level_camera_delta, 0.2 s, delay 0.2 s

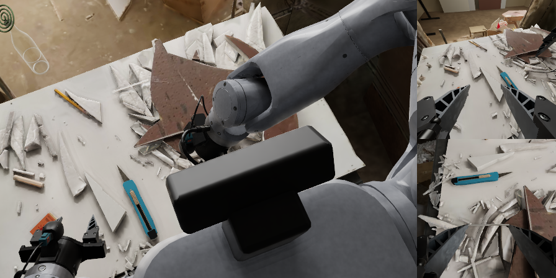R -31 844 264, -39 91 -14, -34 0 94, 73. L -248 785 130, -4 70 72, 100 0 7, 59. Camera 905, 0 93 36, 100 0 0

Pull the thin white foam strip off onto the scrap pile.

R520528507500504499496 L497497501501500500520
